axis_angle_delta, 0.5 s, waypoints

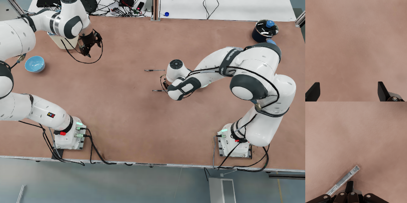R 283 -119 16, 0 0 -100, -65 -76 0, 0. L 421 366 258, 0 0 -100, 84 -54 0, 89. Camera -249 -24 1133, 38 2 -93, 5 -100 0

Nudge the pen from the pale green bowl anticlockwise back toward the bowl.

right position: 6.7 -0.4 -0.3; rotation: 0.01 0.04 1.00 7.5; gripper: 0.0
left position: 0.0 0.0 0.0
